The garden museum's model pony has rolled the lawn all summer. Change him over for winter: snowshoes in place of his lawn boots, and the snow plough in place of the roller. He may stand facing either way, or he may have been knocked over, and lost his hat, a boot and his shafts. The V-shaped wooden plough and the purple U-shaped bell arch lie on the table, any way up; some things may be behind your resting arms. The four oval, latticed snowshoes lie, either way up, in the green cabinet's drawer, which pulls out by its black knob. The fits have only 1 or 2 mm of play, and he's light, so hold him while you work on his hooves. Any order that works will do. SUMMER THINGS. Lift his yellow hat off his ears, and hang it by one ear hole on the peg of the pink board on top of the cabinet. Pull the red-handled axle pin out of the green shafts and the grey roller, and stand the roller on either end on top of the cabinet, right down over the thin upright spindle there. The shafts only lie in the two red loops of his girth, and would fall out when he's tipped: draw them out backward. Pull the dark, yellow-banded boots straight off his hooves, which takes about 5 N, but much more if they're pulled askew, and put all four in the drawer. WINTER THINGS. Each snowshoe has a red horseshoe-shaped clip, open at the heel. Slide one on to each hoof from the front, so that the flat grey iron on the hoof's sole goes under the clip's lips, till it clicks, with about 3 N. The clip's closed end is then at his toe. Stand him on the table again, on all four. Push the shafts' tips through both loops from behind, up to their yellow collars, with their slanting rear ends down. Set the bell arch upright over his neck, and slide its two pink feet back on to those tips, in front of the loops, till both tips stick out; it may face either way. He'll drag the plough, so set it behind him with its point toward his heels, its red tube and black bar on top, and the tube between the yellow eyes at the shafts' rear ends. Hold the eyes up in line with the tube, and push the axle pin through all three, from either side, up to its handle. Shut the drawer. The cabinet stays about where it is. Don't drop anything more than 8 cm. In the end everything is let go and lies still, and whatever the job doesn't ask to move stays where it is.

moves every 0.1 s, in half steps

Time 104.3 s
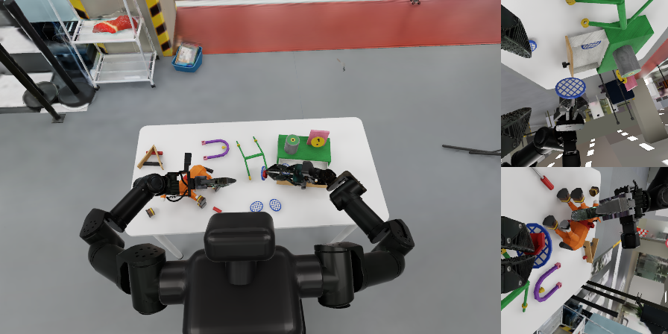C562 R516776395409530529522476595004e608733301 L487777382597519515523407470063e387732308

R439484484504504532498 L484484505493494486500
R447496481500502524498e467546486 L484492503493496490500
R453498483499502522498 L478488505491494487500
R453486487502504526498 L476482506489492483500
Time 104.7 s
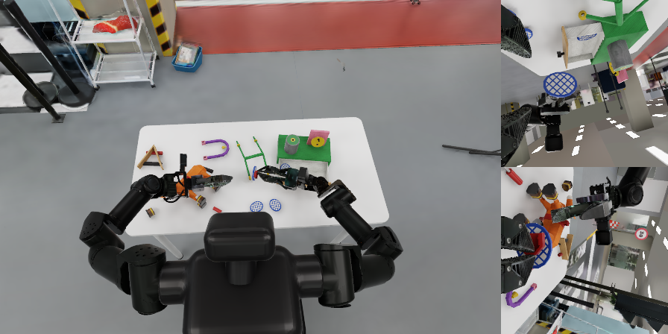C562 R506773392406512531528479594004e602741299 L484773383598510518514404477063e387732307

R449490485500502526498 L474486506491492483500
R459496487501502520498 L482492503493496490500
R467496490501502518498 L488496501494498494500
R471498490499500514498 L492494501496498496500
